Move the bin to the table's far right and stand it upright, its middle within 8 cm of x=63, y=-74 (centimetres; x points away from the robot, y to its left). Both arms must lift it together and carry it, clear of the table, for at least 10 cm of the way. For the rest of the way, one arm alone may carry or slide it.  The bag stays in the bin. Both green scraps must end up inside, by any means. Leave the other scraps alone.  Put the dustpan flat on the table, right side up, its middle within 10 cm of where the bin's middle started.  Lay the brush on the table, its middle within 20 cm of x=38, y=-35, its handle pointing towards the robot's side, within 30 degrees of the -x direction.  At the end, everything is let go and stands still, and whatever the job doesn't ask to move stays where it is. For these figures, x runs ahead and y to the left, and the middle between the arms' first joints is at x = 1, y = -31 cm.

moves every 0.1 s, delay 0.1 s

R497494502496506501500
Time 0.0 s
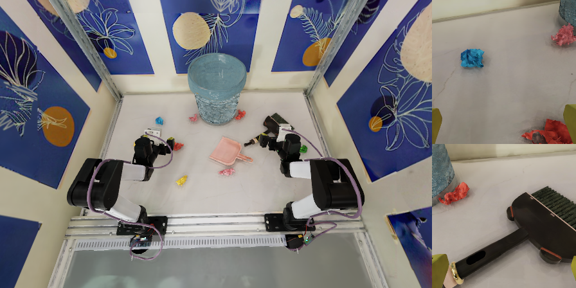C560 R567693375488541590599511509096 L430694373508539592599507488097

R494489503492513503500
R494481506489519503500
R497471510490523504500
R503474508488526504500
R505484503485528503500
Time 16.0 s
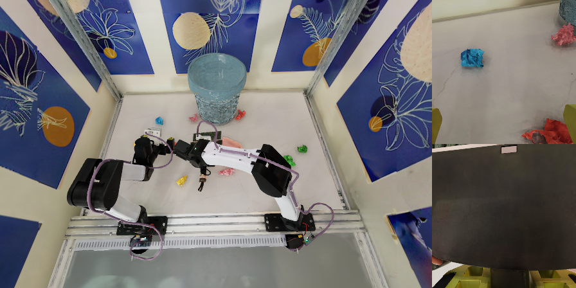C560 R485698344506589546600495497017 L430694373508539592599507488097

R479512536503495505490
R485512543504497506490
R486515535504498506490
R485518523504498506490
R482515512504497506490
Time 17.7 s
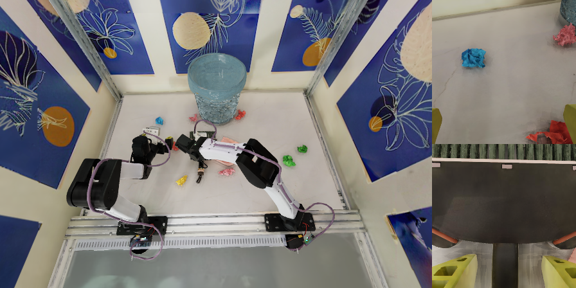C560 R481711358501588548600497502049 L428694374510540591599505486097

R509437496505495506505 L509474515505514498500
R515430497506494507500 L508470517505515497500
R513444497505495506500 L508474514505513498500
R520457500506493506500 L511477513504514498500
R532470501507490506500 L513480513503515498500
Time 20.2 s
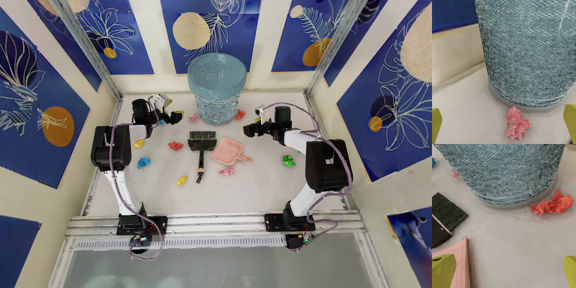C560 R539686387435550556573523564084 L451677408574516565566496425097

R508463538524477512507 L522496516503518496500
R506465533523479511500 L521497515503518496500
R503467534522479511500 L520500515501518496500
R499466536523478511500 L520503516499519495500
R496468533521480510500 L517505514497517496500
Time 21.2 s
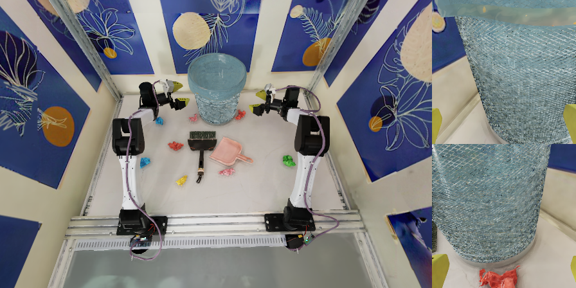C560 R544680420409515540541510590095 L460672426592503540540505408097

R472466508512486507500 L520498487493508499500
R476468502510488505500 L515498489494506499500
R481471495508491503500 L512495490495505499500
R486475491505494502500 L510492489496504499500
R487476490505495501500 L510490489496504499500
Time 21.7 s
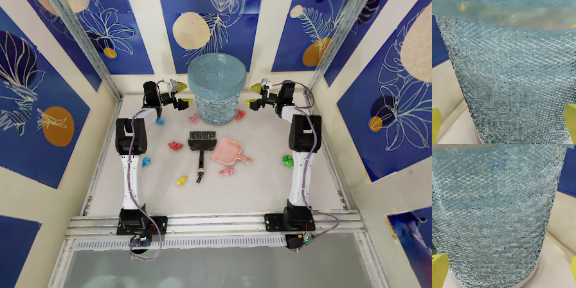C560 R538676424405507532532506595095 L465673424593503535535501406097

R486475489505495501500 L511488488497503499500
R485473488505496501500 L511483489498503499500
R486469488506496501500 L510480489499503499500
R487465488507497501500 L509477491
R488459489508497501500 L508476491
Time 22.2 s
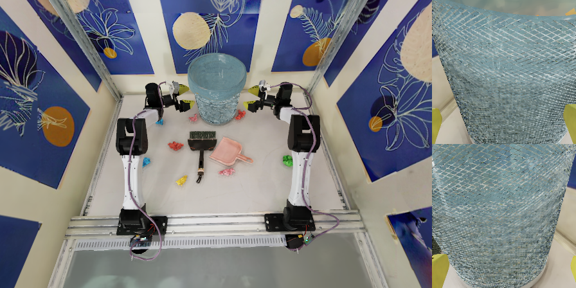C560 R536678422405507530530509595095 L467674422594504534534498406097

R490457491509497500500 L507479492
R491459493510498500500 L506481493
R493462494509498500500 L505483494
R493465494508498500500 L504483494
R493466495508498500500 L504483494
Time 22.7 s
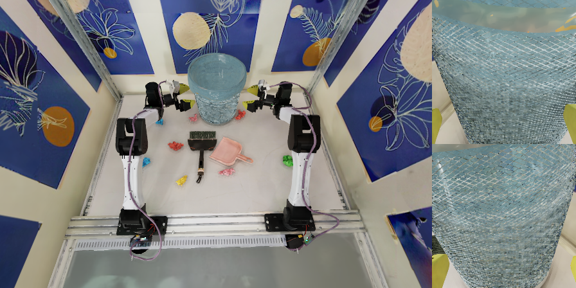C560 R534676421405507529530509595095 L468673422594504534534498406097

R494466495508498500500 L504483494
R494466495508498500500 L504483494
R493466495508498500500 L504483494
R493466495508498500500 L504485495
R493466495508498500500 L504491496
R493466495508498500500 L502499497
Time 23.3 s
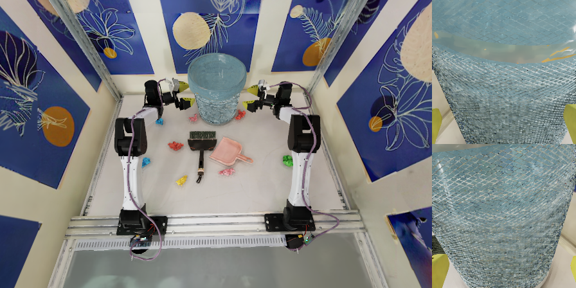C560 R534676421405507529530509595095 L468669421594503533533499406097

R493466495508498500500 L501505498
R494469495507498500500 L500505499
R496477496506499500500 L500504499
R499489498503499500500 L500504499
L500504499
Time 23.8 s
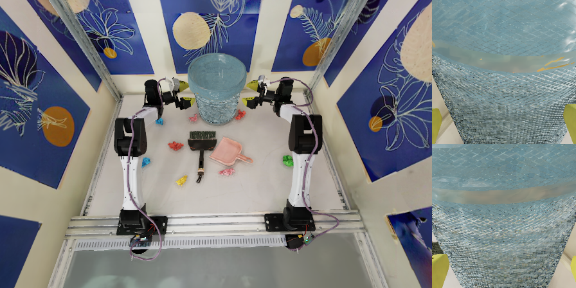C560 R533667420404505528529503596095 L469668421594502533533499406097

L500504499
L500504499
L501504499
L500504499
L500503499
L500503499
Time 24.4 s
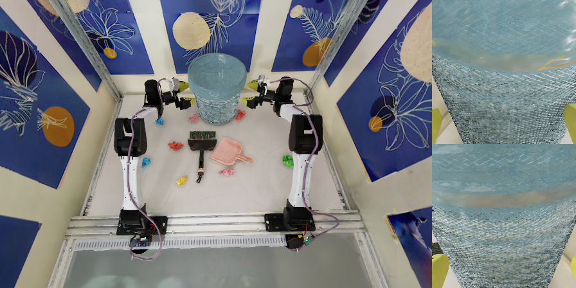C560 R533667420404505528529503596095 L469668421594503533533499406097

L500503499
L500503499
L500503499
R501501501 L500503499
L501502499
R501501501
R501501501
R501501501
R487496498 L510501496
R474490494 L520500493
R465490493 L529500494
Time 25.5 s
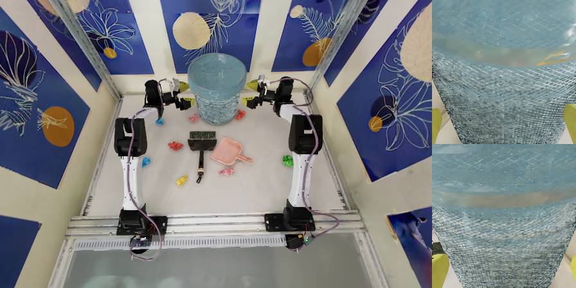C560 R531667419404505527527503596095 L470669420595503532532497405097

R460490494 L533496498
R464491497500503501500 L532494503504497500500
R456492494 L541496500504499500500
R457479489 L538480496505501499500
R457467485500496501500 L535464494505502499500
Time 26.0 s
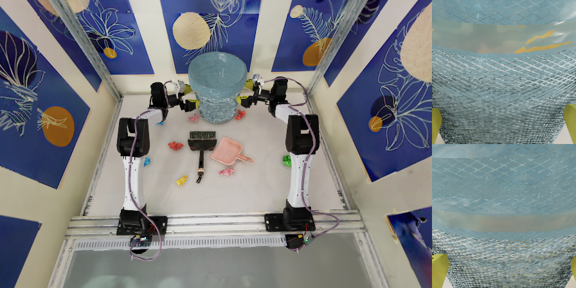C560 R526666422406506533533502594096 L474672420593505535536494407097

R457454482501494501500 L534449491505504498500
R456442480501493501500 L533434489506505497500
R457447479502492501500 L533436489509505497500
R459444477502490501500 L532424487513506497500
R461459475501489501500 L531427487516507498500
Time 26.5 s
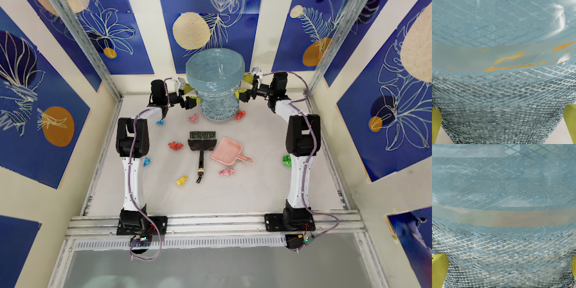C560 R524657423408506538538502592096 L475669421592508538539484409097

R462471475500488501500 L530431488518507498500
R462481474499488501500 L529436487519507498500
R461472474499488501500 L528426486520507497500
R461472474500488501500 L528426486520507497500
R461472473501487501500 L528426486521507497500
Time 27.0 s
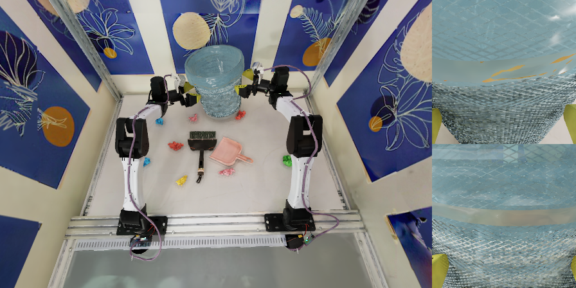C560 R524652424408507539539503592096 L475666421592509538539480410097

R461476472501487501500 L528430485522507498500
R461480473501487501500 L528434486522507498500
R461482473500487501500 L528436486522507498500
R462469471501487501500 L529422484522508497500
R462469471501487501500 L529423484522508497500
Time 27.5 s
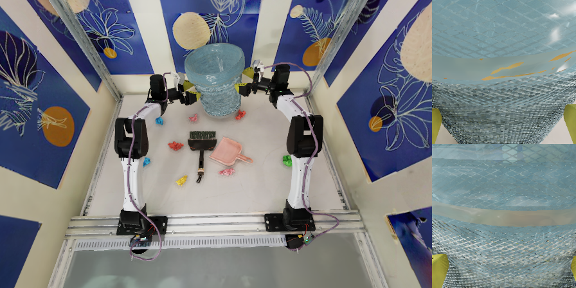C560 R524650424408507539540503592096 L475663421592509538539480410097

R462469470502487501500 L529424484523508497500
R461474470502487501500 L529430483523508497500
R461479470502486501500 L529435483522508498500
R462469469501486501500 L529424481521508497500
R462469469502486501500 L529424481522508497500
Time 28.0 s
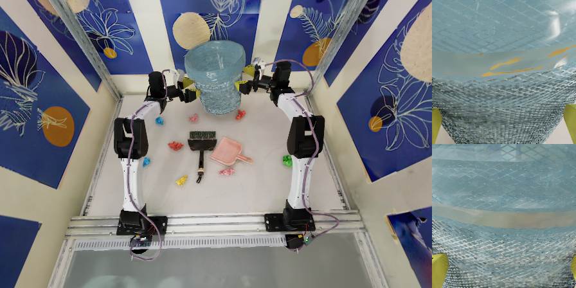C560 R524647424409507540541504591096 L475659422592508539539480410097

R462470469502486501500 L529426481522508497500
R462474468503486501500 L529430481522508497500
R461479469502486501500 L529435481522508498500
R461481470502486501500 L529438482521508498500
R472478461501487500500 L540434474521509497500
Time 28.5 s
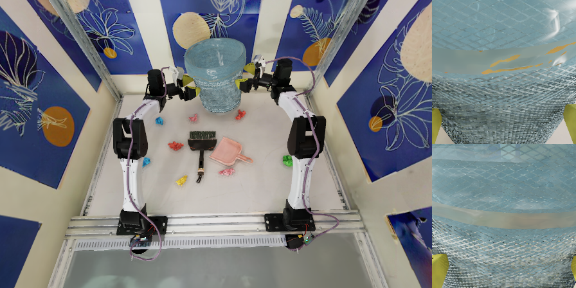C560 R525644424409507541541504591096 L475656422592507539539481410097

R472477461501487500500 L540433474521509497500
R471478462502487500500 L539434475521509497500
R467483466502485500500 L535439477521508497500
R476489460499487499500 L543440472521509497500
R476493461498486499500 L542443473520509497500
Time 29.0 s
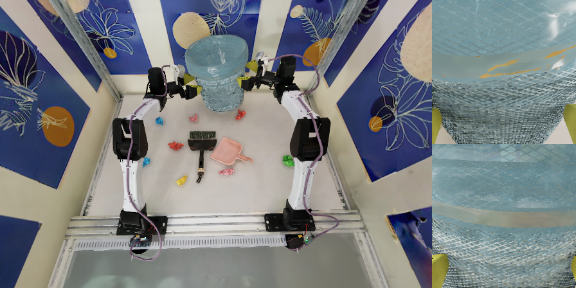C560 R526639421410507542542501591096 L477652420592506538538481409097

R474492462498486499500 L541444473520509497500
R480491457499487499500 L547445468521509496500
R476495459498486499500 L543447469521509497500
R474496462498486500500 L540448472521509497500
R480495458498486499500 L546446469522509496500
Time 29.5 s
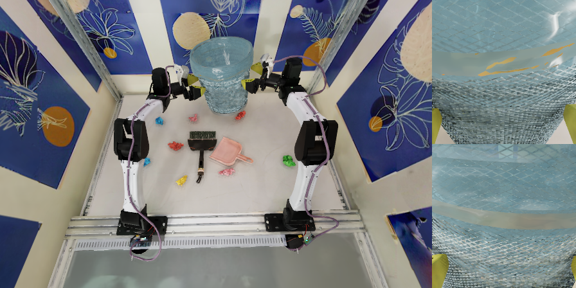C560 R531638417411511545545501589096 L483651417593506535536480409097

R477498460498486499500 L542446469522509496500
R474497462497485500500 L540446471522508496500
R476495461498485500500 L542444470523508495500
R473498463498485500500 L537443472523508495500
R472498464497485501500 L536443473523508495500
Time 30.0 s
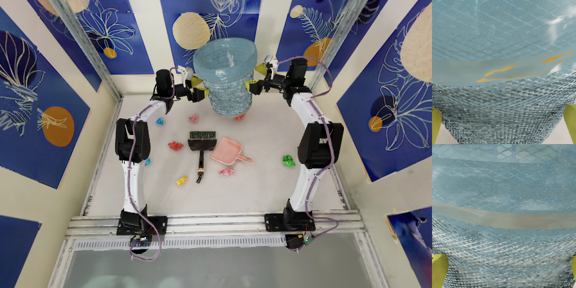C560 R535638414413513547547500588096 L487652415594506534534479408097

R468497467498484502500 L533442476524508495500
R478499460497485500500 L541442469524509495500
R477500460496485501500 L541442469524508495500
R475498462496485501500 L539442470523508495500
R469496467498484502500 L533441474524507495500
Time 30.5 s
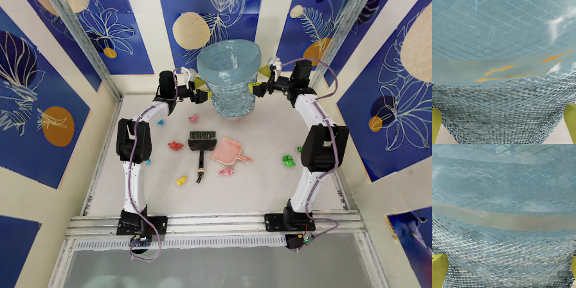C560 R539638411414516548549500587096 L491653413595506532533479408097

R477499460497485501500 L540441468524509494500
R477500460496485501500 L540442468524509494500
R475499462496485502500 L538441469524508494500
R469497467497484503500 L533440473524507494500
R466500469496483503500 L528439475524507494500
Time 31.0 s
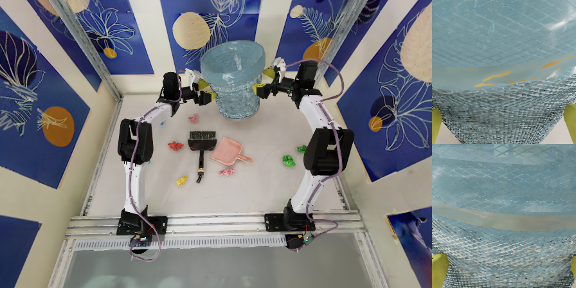C560 R543637408415517550550498586096 L495653411595506530531478408097

R473502464496484502500 L534439471525508494500
R473501464495484502500 L534439471525508494500
R472500465495484503500 L534439471525508494500
R468499468496484504500 L530438473525507494500
R466500469496483504500 L528438474525507494500
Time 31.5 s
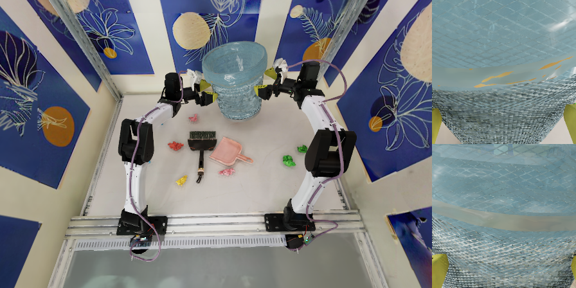C560 R544638407416519550551498586096 L497653410595506530530478407097

R466500469496483504500 L528438474525507494500
R466499470496483504500 L528438475525507494500
R466499470496483504500 L528438475525507494500
R466499470496483505500 L528439475525507494500
R466499470496483505500 L528438475525507494500
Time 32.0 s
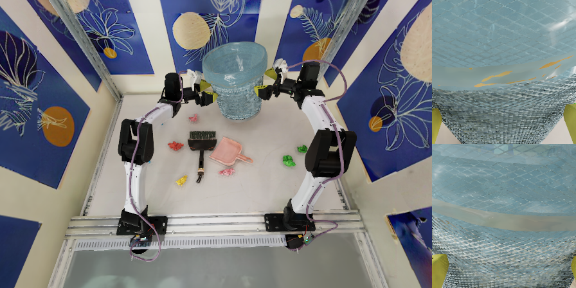C560 R544638407416519550551497586096 L497653410595506530530478407097

R465499470496483505500 L528438475525507494500
R465499470496483505500 L528438475525507494500
R466499470496483505500 L528438475525507494500
R466499470496483505500 L528438475525507494500
R500500500500500500500 L500500500500500500500
hold
R498500499 L502498499
R497499498 L503490499505501499500
R494498497 L505484499509502498500
R494498497 L505483498510502498500
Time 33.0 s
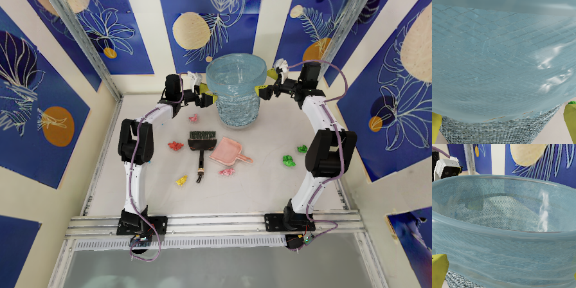C560 R545638407417520552552498585096 L496657409595510530532471410097

R494498497 L505483498510502498500
R495498498 L505483498510502498500
R495498498 L505483499510502498500
R495498498 L505483498510502498500
R495498498 L505483498509502498500
R495498498 L505483499509502498500
R495498498 L505483498509502498500
R495499498 L505483498509502498500
R505499496499495503500 L505483498509502498500
R516500494497491506500 L505483498509502498500
R518513503498489506500 L505483498509502498500
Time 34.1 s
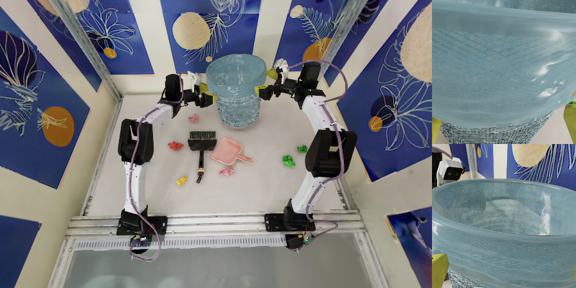C560 R545637406415519549550498587096 L496657409595510530532472409097

R519530513497489506500 L504486498508502499500
R516541518494493504500 L503489499505501499500
R512543518494494504500 L501492500504500500500
R509533516496496503500 L499494502
R506526514498496502500 L498495503
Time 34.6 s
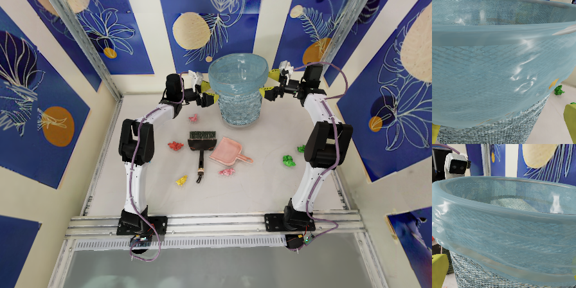C560 R550643410409513539539500592096 L498654408596506528529477407097

R505526513498496502500 L498495503
R505526511497497502500 L497496503
R501525508495498502500 L497496503
R498524506495499502500 L497496503
R495521505495499501500 L497496503
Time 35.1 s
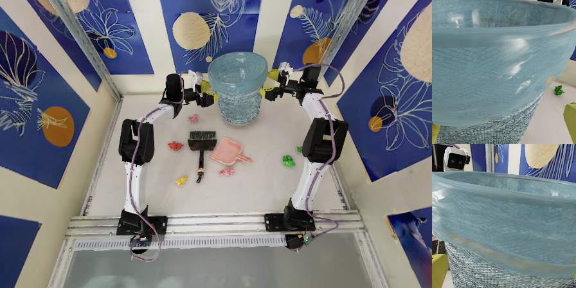C560 R550646413407511535535497594096 L498654408596506528529477407097

R492522505494500501500 L498496503
R490523505493500501500 L498496503
R489523504493500501500 L498496503
R490523504493500501500 L498496502
R491524504493500501500 L498496502
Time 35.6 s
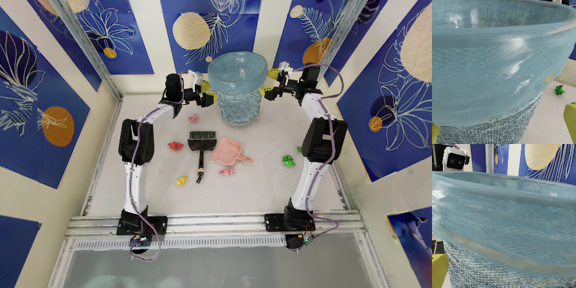C560 R550646414407510535535495594096 L498654409596506528529478407097

R492525503492500501500 L499496502
R492525503492499501500 L499496502
R492526503491500501500 L499496502
R492526503491500501500 L499496502
R492525502491500501500 L499496502
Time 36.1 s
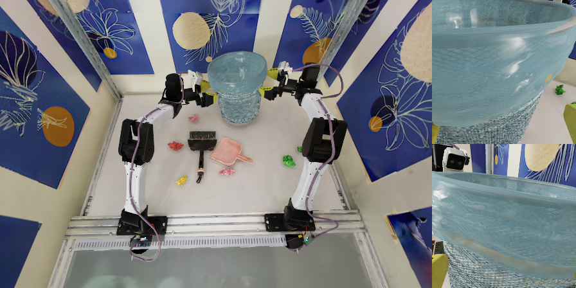C560 R550646414407510536535494593096 L497654409596506529529478407097

R492525503491500501500 L499496502
R492525502491499501500 L499497501
R493525502491499502500
R493525502491500502500
R493525502491499502500
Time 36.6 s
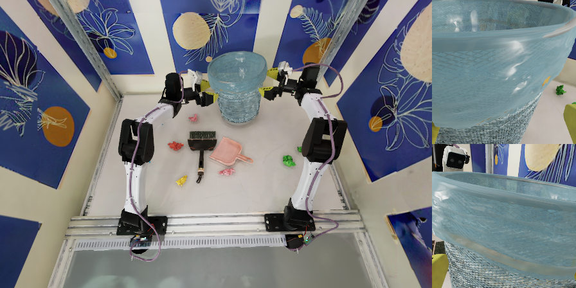C560 R549646414407510536535495593096 L497653409596506529529478407097

R493526502492499501500
R493525502492499501500
R493526502491499501500
R493525502491499501500
R493525502491500501500
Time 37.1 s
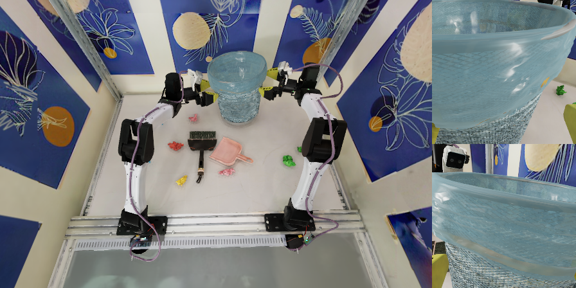C560 R549646414407510536535495593096 L497653409595506529530478407097

R493525502491500501500
R494525502491500501500
R494525502491500501500
R494525502492500501500
R494525502492500501500
R494525502492500501500
R494525502492500501500
R494525502492500501500
R494524502491500501500
R495521502492500501500 L501502500
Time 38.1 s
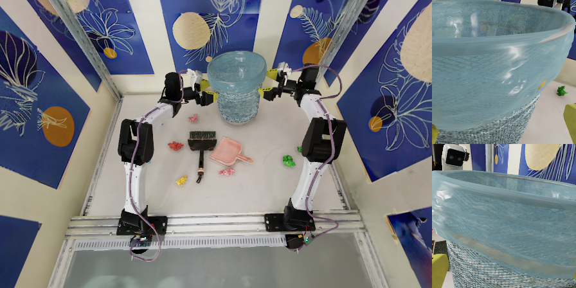C560 R549647414407510535535495593096 L497652409595506530530479407097

R495515501493500501500 L501502499
R497509499495500501500 L502502499
R497507499496499501500 L502502498
R497506499496499501500 L502502498
R497505499496499501500 L502502498
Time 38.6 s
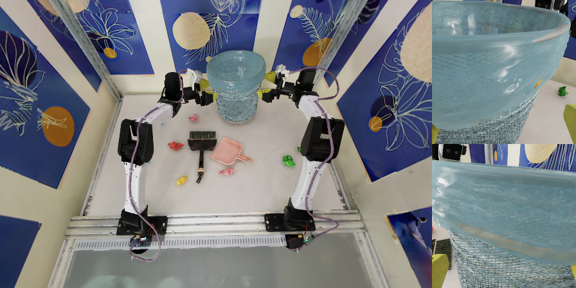C560 R548651415407511535535498594096 L497652410595506530531479407097

R498505499496499501500 L502502498
R507507498496499501500 L490504497
R516508498496499501500 L478505496
R523516499496501501500 L474516505502503500500
R530521502496503501500 L473525515505504500500
R529526507497506501500 L476537528507503500500
R528533511497509502500 L482551537507504500500
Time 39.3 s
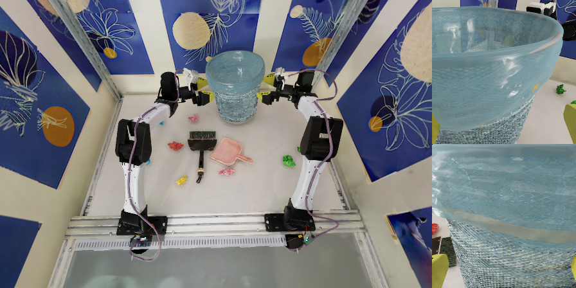C560 R549655414406511532533502594096 L493650409596503528528485405097

R525529512499509501500 L489558532503503501500
R522523514500510501500 L490563530501503501500
R521513516502511500500 L489556529502503501500
R520509517503511500500 L488549530504503501500
R516498515502510499500 L491538524
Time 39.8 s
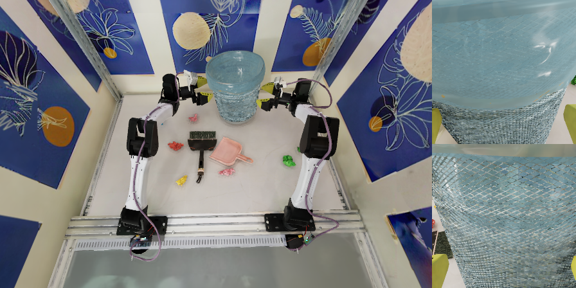C560 R550666415407510535536507593096 L492660420597499523523497403097

R512488512502509499500 L496528517498501501500
R510479509501509499500 L502517510495500502500
R506472507502508499500 L506512507492500502500
R507472506503508499500 L502524507489499502500
R511472506504507498500 L501529507489499502500
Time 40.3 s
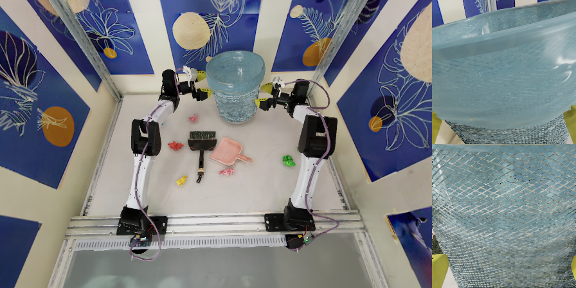C560 R549667417408510537538510592096 L492656424598496522522506403097

R514472505505507498500 L499532508489498502500
R514471505505507498500 L498531508490498502500
R514472505505507498500 L497531508490498502500
R514472505505507498500 L497530508490498502500
R514471504505507498500 L497530508491498502500
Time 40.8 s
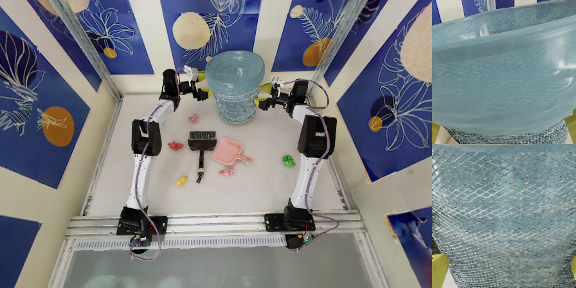C560 R548668417408510538539510592096 L493656423598497521521505402097

R514471504505507498500 L497530508491498502500
R514471504505506498500 L497529508491498501500
R514471504505506498500 L497529508491498501500
R514471504505506498500 L497529508491498501500
R514471504505507498500 L497529508491498501500
R514471504505507498500 L497529508491498501500
R514471504505506498500 L497529508491498501500
R514471504505506498500 L497528508491498501500
R514471504505506498500 L497528507491499501500
R514471504505506498500 L497525506492499501500
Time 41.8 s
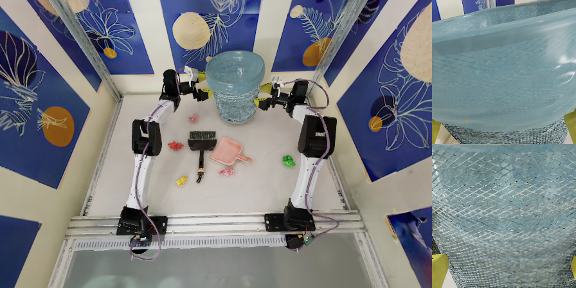C560 R548668417408510538539510592096 L493658424598498521521503402097

R514471504505506498500 L497518505494499501500
R514471504505506498500 L497513504495499501500
R514471504505506498500 L497512504495499501500
R514471504505506498500 L497512504496499501500
R514473504505506499500 L497511504497499501500
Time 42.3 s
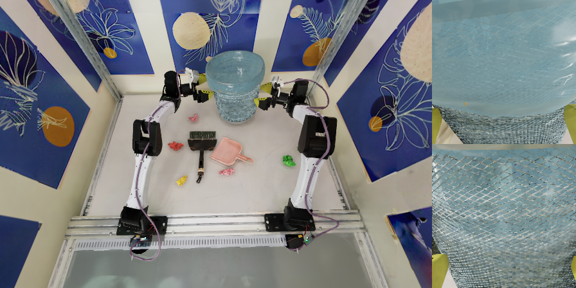C560 R548666417408510538539510591096 L493660424598499521521500402097

R511479504505505499500 L497510504497499500500
R510489504503504499500 L497510504497499500500
R509497505501503500500 L497509504
R509499505 L497509504
R509498504 L497509504
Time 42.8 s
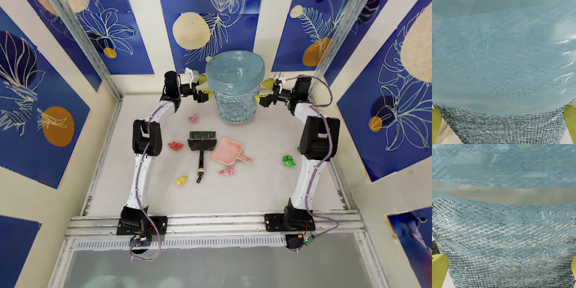C560 R549661417409510540541506591096 L493661424598499521521499402097

R501500502504502499500 L508505499498501500500
R494502500507501498500 L518500493498503501500
R488501496507498498500 L524500488498506501500
R485501492506495499500 L525501484498508500500
R489489490509495499500 L520484482503508499500
R492477488512494498500 L520467480507507499500
R498472486511495498500 L523455476508507498500
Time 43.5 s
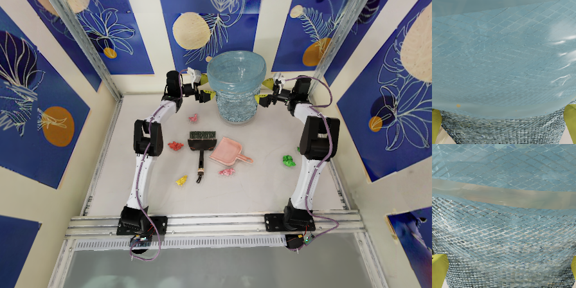C560 R549661417410510543543503590096 L495660423598500521521498402097

R503471484509496498500 L524445473508507498500
R504478485506496499500 L523443472508508498500
R504483484503495500500 L523435470509507497500
R502487484501495500500 L522429469510507497500
R498492485500494500500 L518434472510506497500
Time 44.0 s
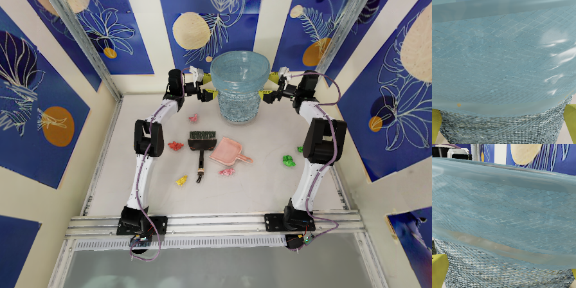C560 R552651415411508545545495589096 L499657421598500520520497402097

R497486483502494500500 L519432471510506497500
R498480482503494500500 L520431470510507497500
R496482484503494500500 L519438471509507497500
R494487486503493500500 L517444472509506497500
R491492488503492500500 L515450474509506497500
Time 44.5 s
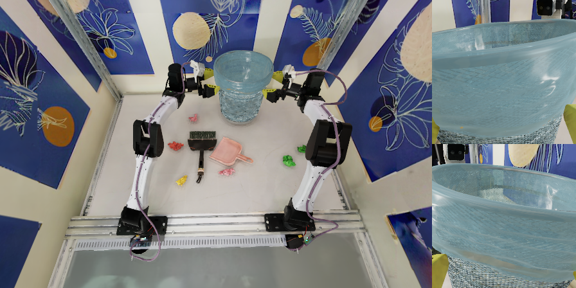C560 R555647413412509546546496589096 L500648420598499519519498402097

R490494490503492500500 L514455475509506498500
R489494490503492500500 L514459475509507498500
R489494490503493501500 L515459475509507498500
R489494490503493501500 L515459475508507498500
R489494490503493501500 L514459476508507498500
